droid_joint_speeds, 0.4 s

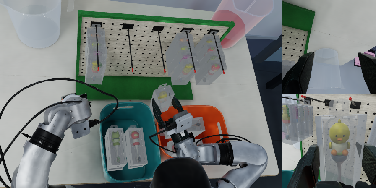R joints -88 -73 82 -52 77 -8 -66, 304 -40 273, 92 39 11, 38 -92 12, 49. L joints -113 87 -84 -1 8 -43 -77, 308 229 214, 43 17 -89, -36 93 1, 60. Camera 8 211 978, 39 -24 -89, -7 -97 23

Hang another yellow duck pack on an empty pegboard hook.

[-0.03, 0.45, -0.05, 0.35, -0.02, -0.01, -0.35, 0.90, 0.00, 0.00, 0.00, 0.00, 0.00, 0.00, 0.00, 0.28]
